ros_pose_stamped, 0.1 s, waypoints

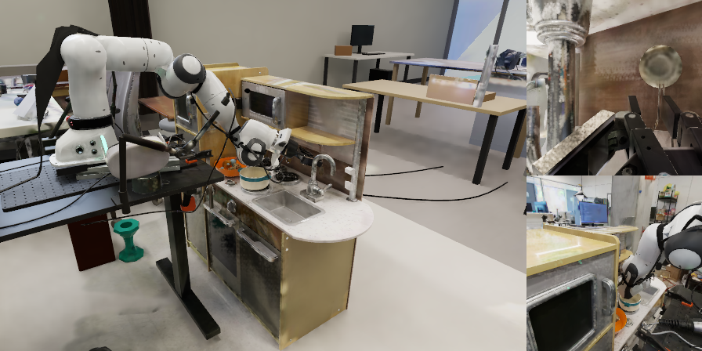R 775 -273 192, 76 -46 -46, 51 86 -1, 26. Camera -154 -1280 718, 50 77 -40, 84 -55 0
pose: {position: {x: 0.7754, y: -0.2727, z: 0.1922}, orientation: {x: 0.226, y: 0.825, z: -0.141, w: 0.499}}
gripper: {position: 0.0262}

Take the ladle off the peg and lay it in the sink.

pose: {position: {x: 0.7835, y: -0.2638, z: 0.1873}, orientation: {x: 0.221, y: 0.827, z: -0.136, w: 0.498}}
